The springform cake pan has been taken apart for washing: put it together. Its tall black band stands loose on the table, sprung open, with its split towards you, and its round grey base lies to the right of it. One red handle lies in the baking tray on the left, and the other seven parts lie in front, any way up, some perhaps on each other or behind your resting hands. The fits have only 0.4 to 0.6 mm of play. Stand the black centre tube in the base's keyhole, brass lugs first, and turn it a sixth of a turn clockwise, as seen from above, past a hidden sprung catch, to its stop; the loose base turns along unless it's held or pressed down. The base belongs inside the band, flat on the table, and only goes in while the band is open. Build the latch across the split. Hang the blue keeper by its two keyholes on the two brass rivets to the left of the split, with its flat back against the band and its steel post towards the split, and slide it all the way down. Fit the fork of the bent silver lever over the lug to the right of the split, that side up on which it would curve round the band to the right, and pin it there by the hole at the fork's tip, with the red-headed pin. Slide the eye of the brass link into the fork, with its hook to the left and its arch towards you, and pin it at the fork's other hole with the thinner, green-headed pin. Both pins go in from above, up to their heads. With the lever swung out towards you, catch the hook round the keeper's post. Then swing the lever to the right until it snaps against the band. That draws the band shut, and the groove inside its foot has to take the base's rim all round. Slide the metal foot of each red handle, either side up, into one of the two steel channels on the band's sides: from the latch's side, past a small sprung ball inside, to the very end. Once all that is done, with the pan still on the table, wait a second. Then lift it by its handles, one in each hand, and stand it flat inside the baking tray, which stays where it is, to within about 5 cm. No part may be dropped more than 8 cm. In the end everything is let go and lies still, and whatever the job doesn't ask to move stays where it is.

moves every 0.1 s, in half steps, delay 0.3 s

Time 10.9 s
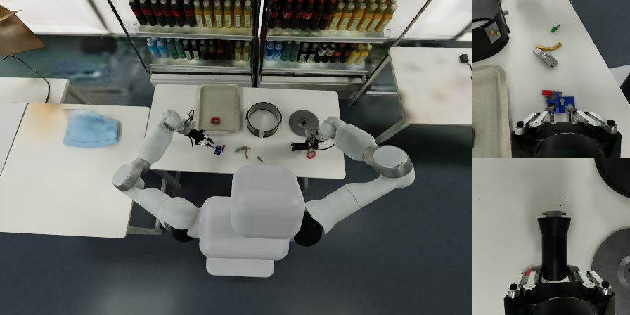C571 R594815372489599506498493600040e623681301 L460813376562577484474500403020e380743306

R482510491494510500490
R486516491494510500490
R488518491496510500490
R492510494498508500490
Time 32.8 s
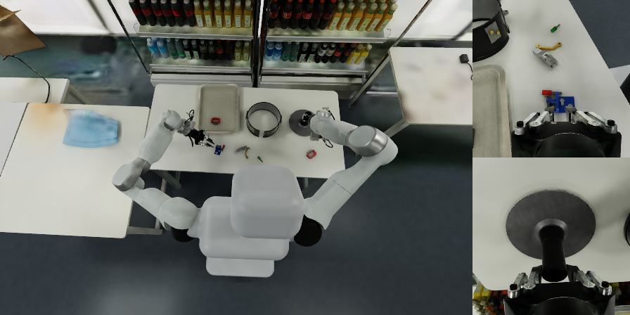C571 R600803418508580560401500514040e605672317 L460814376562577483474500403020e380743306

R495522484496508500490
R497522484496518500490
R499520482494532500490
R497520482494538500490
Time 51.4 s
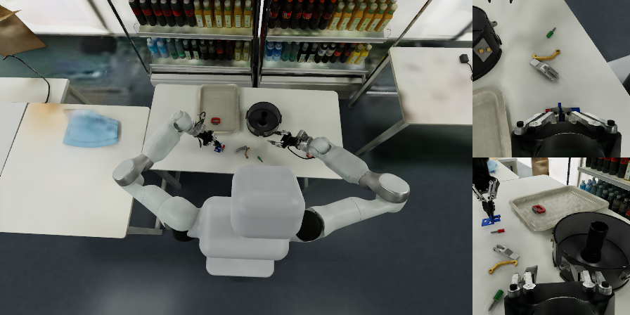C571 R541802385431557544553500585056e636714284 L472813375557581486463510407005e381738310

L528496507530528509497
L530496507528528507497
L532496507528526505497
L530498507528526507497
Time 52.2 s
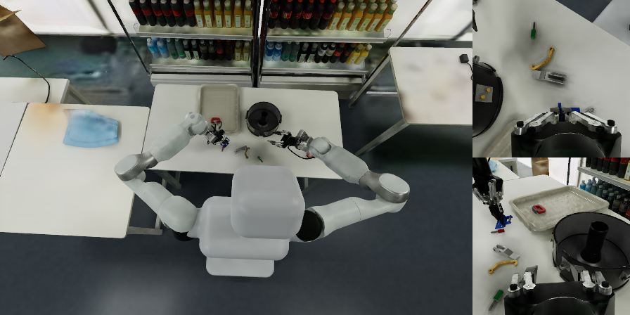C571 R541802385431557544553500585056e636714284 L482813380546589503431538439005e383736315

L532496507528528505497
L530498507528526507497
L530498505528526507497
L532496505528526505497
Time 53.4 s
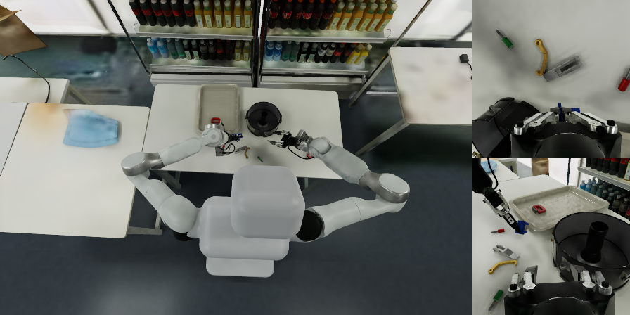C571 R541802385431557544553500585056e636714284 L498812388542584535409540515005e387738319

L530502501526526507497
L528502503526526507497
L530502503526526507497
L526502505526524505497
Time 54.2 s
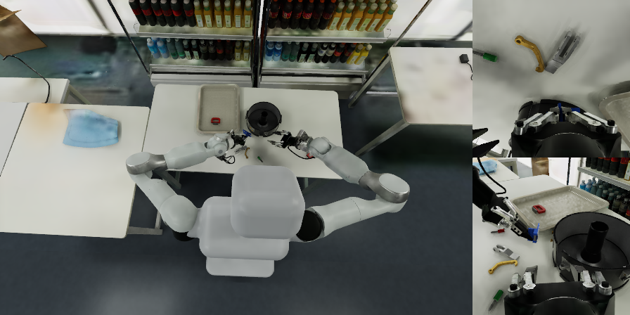C571 R541802385431557544553500585056e636714284 L509812391550571549420517558005e390740320

L510500504510510504497
L512496505512510501497
L514496505514512501497
L512500503512512503497
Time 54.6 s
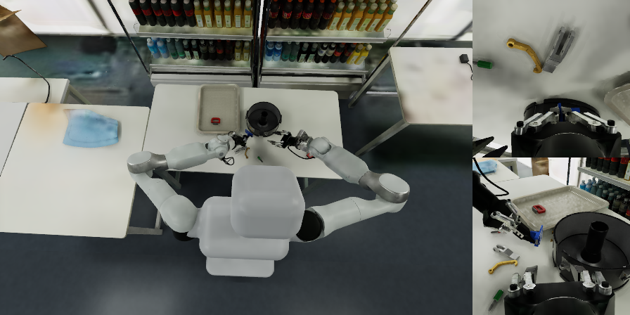C571 R541802385431557544553500585056e636714284 L512812392553568551426508566005e390739321

L506500502506506502497
hold
hold
hold
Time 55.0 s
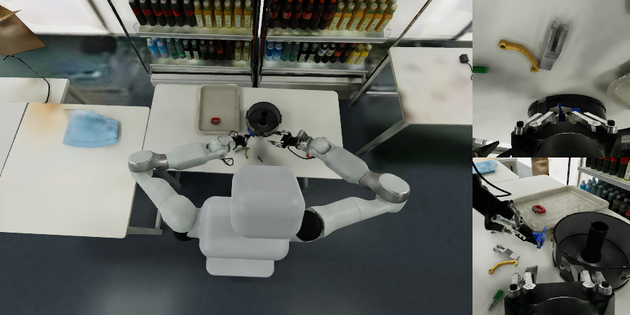C571 R541802385431557544553500585056e636714284 L514812393555565552431501572005e391739322

L504496510
L509496518502498500497
L509496516
L509498512
L509498514
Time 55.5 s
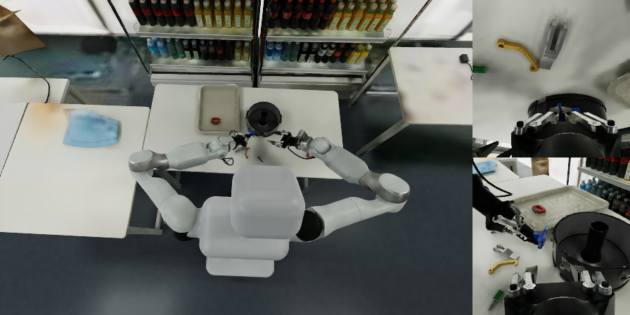C571 R541802385431557544553500585056e636714284 L515812394555565553431501572005e391739323

L506496510
L506496508
L506498508
L510498510
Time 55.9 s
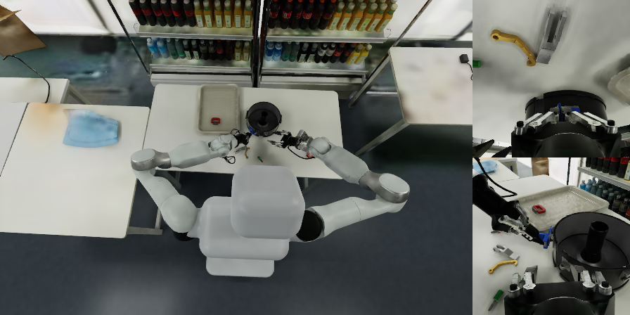C571 R541802385431557544553500585056e636714284 L517812396555564553430500572005e393740324

L508498510
L506496506
L504496502
L502496502
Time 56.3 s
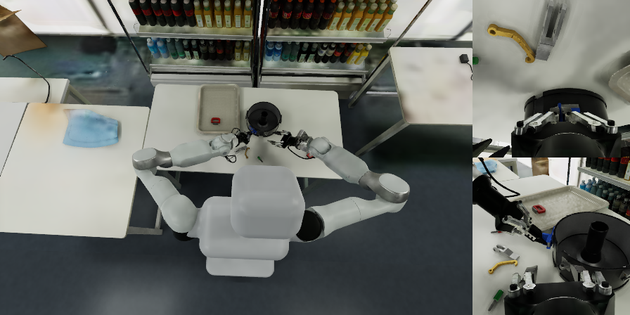C571 R541802385431557544553500585056e636714284 L518812398555564553430500572005e395740325

L502496502
L504496502
L504496502
L502496502
L502496502
L502496502
L502496502
L502496502
L502496500
L502496500
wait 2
L502504500
L500512502
L500510500
L498516496
L498520494498502500497
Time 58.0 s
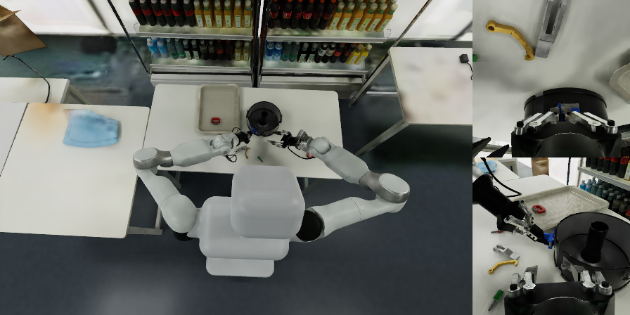C571 R541802385431557544553500585056e636714284 L518812398555564554430500572005e395740326

L496522490
L494522490
L494518490
L494516490
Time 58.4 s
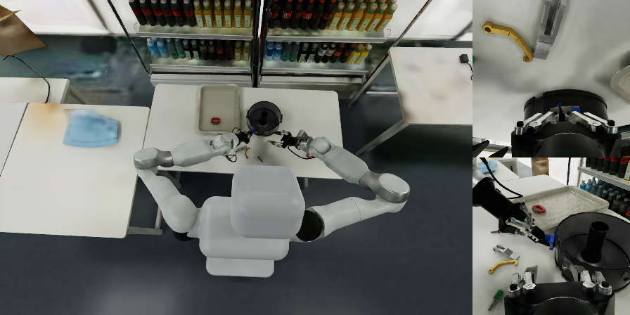C571 R541802385431557544553500585056e636714284 L519813399556564553431500572005e395741326

L494514492
L494514492
L494514492
L496510494
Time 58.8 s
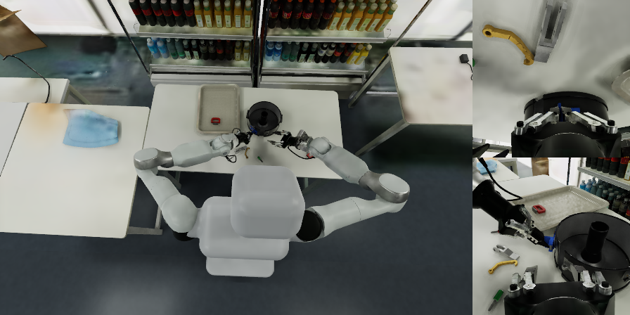C571 R541802385431557544553500585056e636714284 L519814398556563553431501572005e395741325

L496510494
L496510494
L496510494
L496510494498500500514
L496510494498500500513
L496508496498500502511
L500496504
L502492506
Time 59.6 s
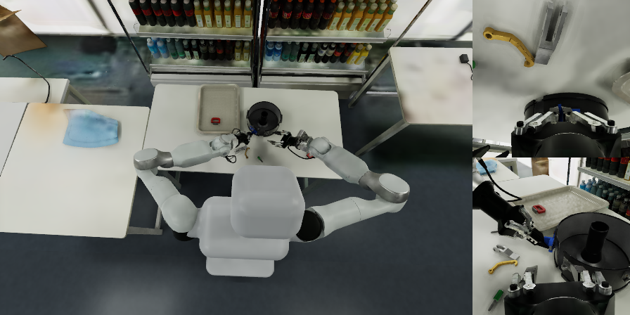C571 R541802385431557544553500585056e636714284 L518815397556564553431501572010e395741325

L502492508
L502492508
L494478496
L483462489
L473462475496506508500
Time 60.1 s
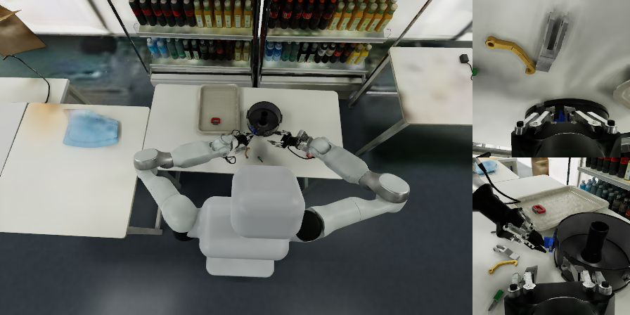C571 R541802385431557544553500585056e636714284 L518817397555565552431501572017e395741325

L468470465491512516500
L472476465487516521500
L473482467485516523500
L473484469485516523500
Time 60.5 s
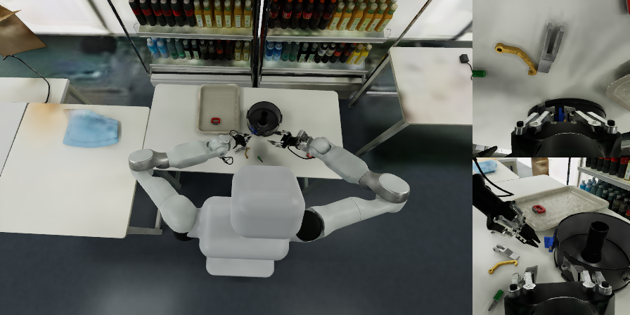C571 R541802385431557544553500585056e636714284 L513813392554569548433500574017e391737324

L473486469487516523500e509426528
L485488485495508512500e511430528
L487490489495508512517
L483496481491510514517
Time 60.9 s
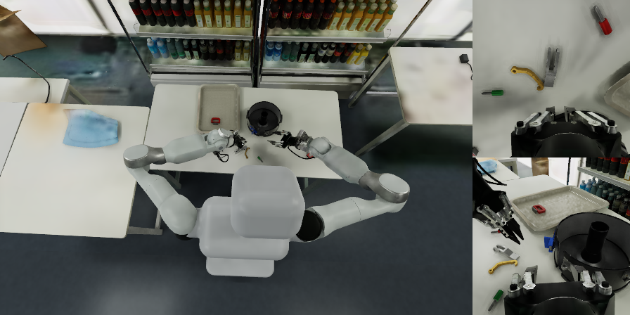C571 R541802385431557544553500585056e636714284 L507811384546583533442500581017e390729326

L487490487493510512511
L492492492496506510500e517444519
L494494494496504508500e519440519
L490494496498506508500
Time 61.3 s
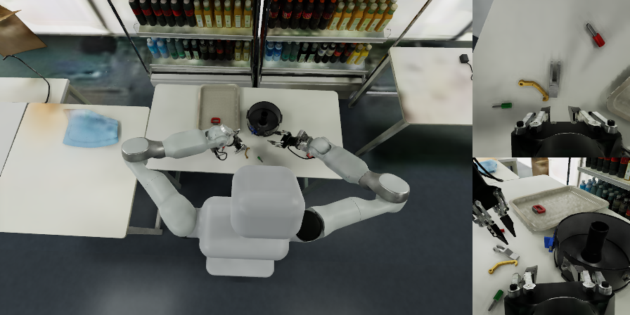C571 R541802385431557544553500585056e636714284 L504810379539589524448500585031e392718330

L490496494496506508500
L492496492496506508500e521452513
L494494492496504506500e523444515
L494494500
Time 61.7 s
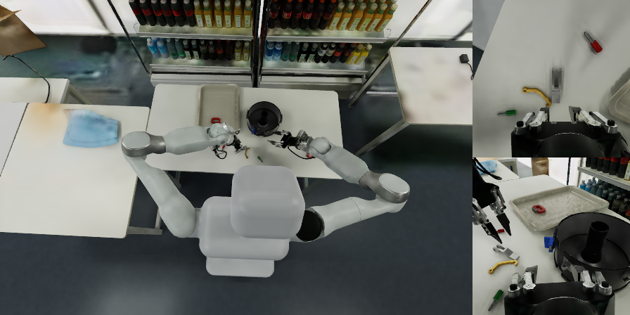C571 R541802385431557544553500585056e636714284 L502810377535592520451500587032e395710333

L498496504
L502498502e506486504
L504496502e506488504
hold
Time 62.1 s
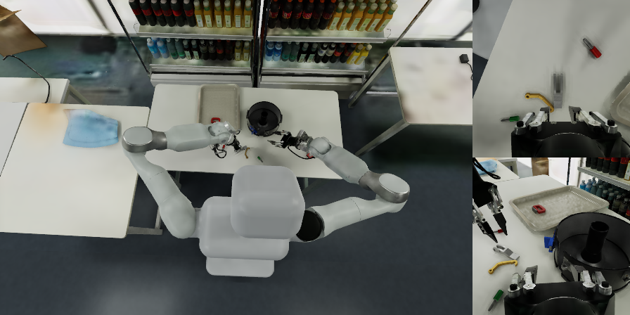C571 R541802385431557544553500585056e636714284 L500810375531593516453500588032e398703335

hold
hold
L502520500
L502536500
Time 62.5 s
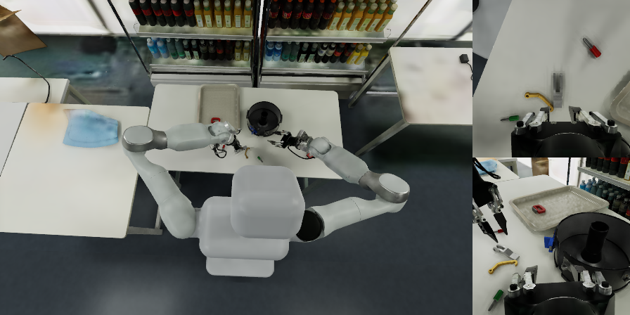C571 R541802385431557544553500585056e636714284 L500810375532593517453500588032e399701335

L498536496e525484513
L500530500e531472517
L498526506502502504500
L498524504
L500520502e525480511
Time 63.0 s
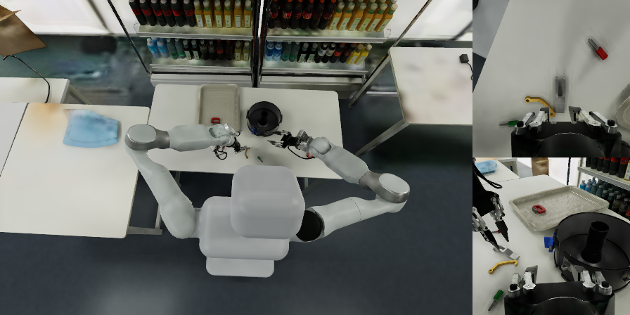C571 R541802385431557544553500585056e636714284 L501815375532593516453501588032e401701337

L500520502e529474513
L498516504
L502514506
L504514504e522488509
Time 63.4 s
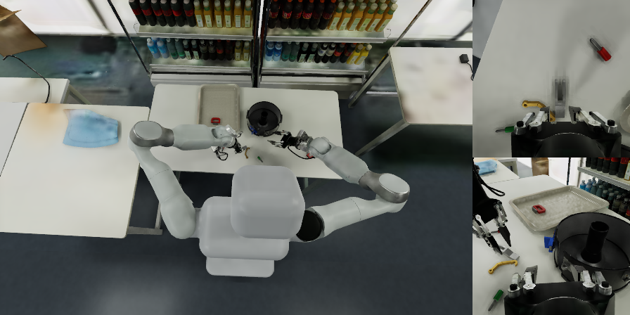C571 R541802385431557544553500585056e636714284 L502819375532593517453500588032e406698339

L502512500e524482509
L498504502500500500468
L498500504500500500468
L498500502500500500479
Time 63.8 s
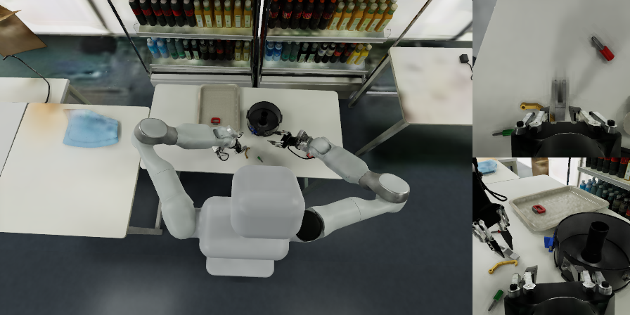C571 R541802385431557544553500585056e636714284 L502822376531593517453500589032e410696341

L500500502500500500484
L500500500500500500484
L500500500500500500484
hold
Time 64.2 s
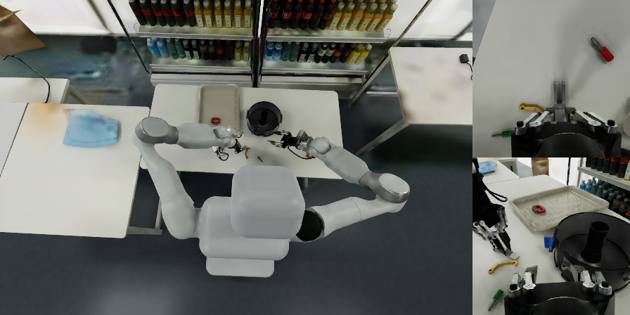C571 R541802385431557544553500585056e636714284 L502822376531593516453500589017e411694341

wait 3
R489488488492500502467 L500476500
R479476477486500503467 L500452500
R462452464480498503477 L504432504496488496490
R454438454474498505494 L504426502490476492490e491446480
R452434456476498505500 L502440504488474493490e499448484
R458442458476498505500 L498456508490476494490
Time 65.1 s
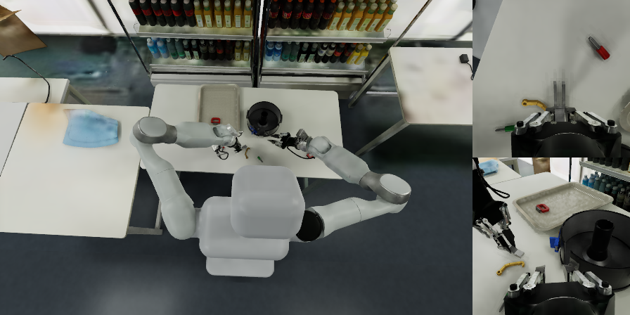C571 R539800381431560539554507584027e637713283 L502817375531594515452501588017e410691340

R464452466482498505500 L498472504492480496490
R467454467482498503500e496476508 L498470504490476494490
R462452462478498503500e497472512 L500466500486472493490e501466488
R473464473486498503500 L500472504492480494490e510464490
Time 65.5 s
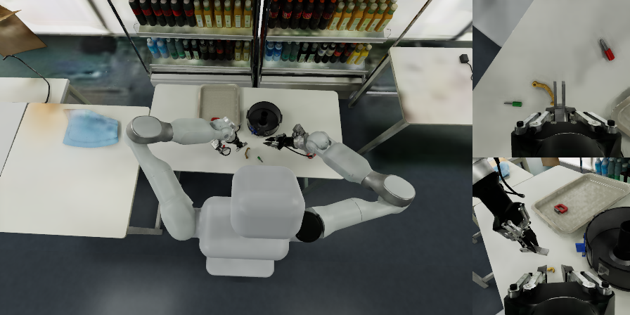C571 R531789371428564527553525581024e637710283 L502806375533594512437512577017e409683337

R479472479490498502500 L498472506492480496490
R479474477486500501500 L498466500486472495490
R485480487494500500500 L500460502484468493490
R494490498e496476506 L500456504484466491490
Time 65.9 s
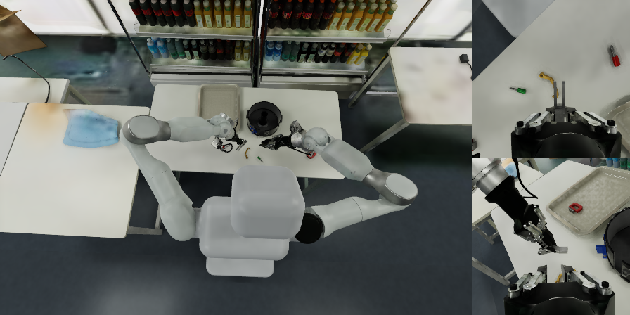C571 R525781365427565518552537577024e636706284 L503801375535593510426521564017e408679335

Re496474506 L500460504486466491490e493474482
L500460506486468493490e495472482
L496466502484470495490
L498468502482468493490
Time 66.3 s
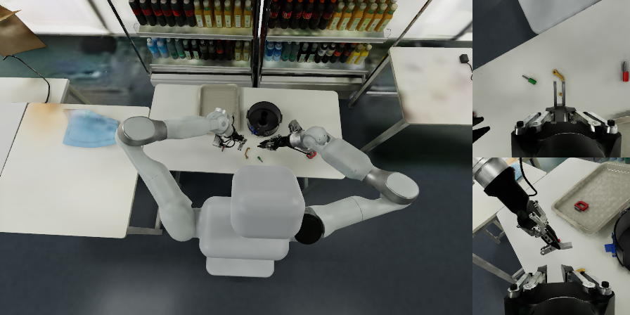C571 R522778362426566516552540576024e636704284 L503793374539592506415533541017e407675332

L496472504482466493490
Re494478506 L498474504482468493490
Re494474508 L498476504480470493490
L498478506480470493490
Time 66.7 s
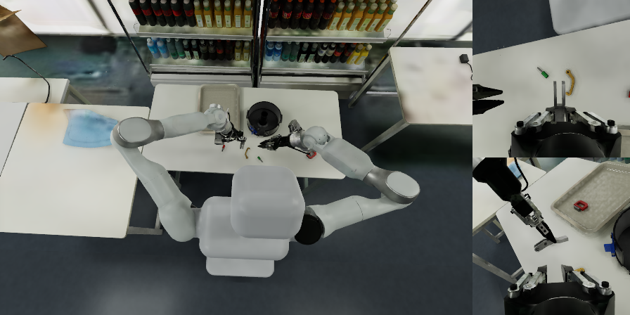C571 R523778362426566516552540576024e636702285 L503787373542590503410542515017e405671329

L496482506480468493490
L496484502480468495490
L496488502478470495490
Re494478506 L500488502478470493490e482518497
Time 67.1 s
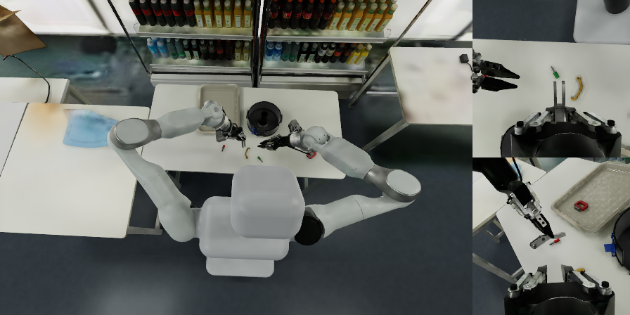C571 R522778362426566516552540576024e635699286 L504782372547588499412547488017e404670327

Re492474508 L498492504478470493490e478522497
L502494498476472493490
L500494500476472493490
L500496500476470493490
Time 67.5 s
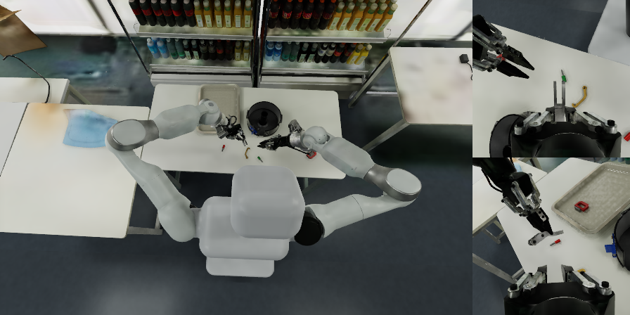C571 R522778362426566516551540576024e635697286 L504780372552586496420546461017e402671326

L498500500476470493490
Re492480506 L498502498476472493490
Re492474508 L498504498474472493490
L500504498474472493490
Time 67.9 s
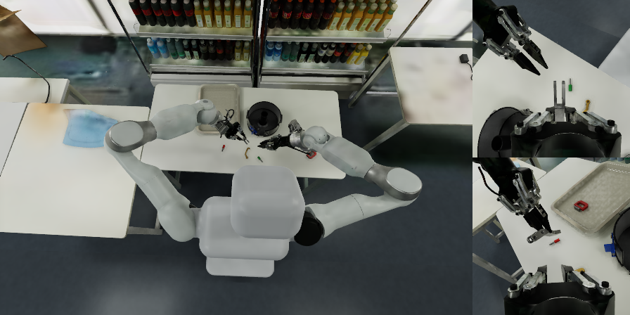C571 R523778362426566516552540576024e634695287 L505778371558581492434541437017e399674326

L498504498474472493490e478530497
L498504496474472493490e476532495
L502502496474472493490
Re492482506 L502500496476474493490
